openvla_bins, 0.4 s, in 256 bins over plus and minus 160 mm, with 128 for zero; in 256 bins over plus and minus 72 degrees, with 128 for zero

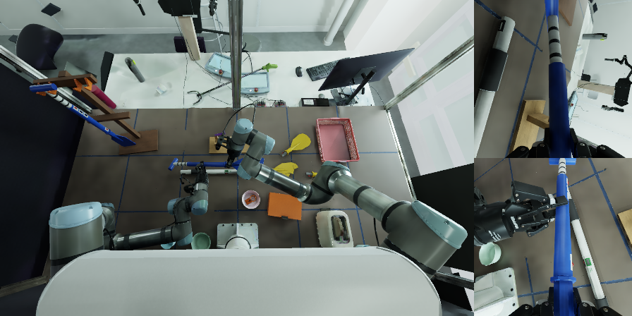R -46 36 1050, -25 58 78, 24 -74 63, 27. L -208 41 1117, -8 -67 74, -27 -70 -66, 29. Camera 1276, -1 -32 -95

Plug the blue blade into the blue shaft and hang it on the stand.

129 128 127 128 128 128 1 128 128 128 128 128 128 0
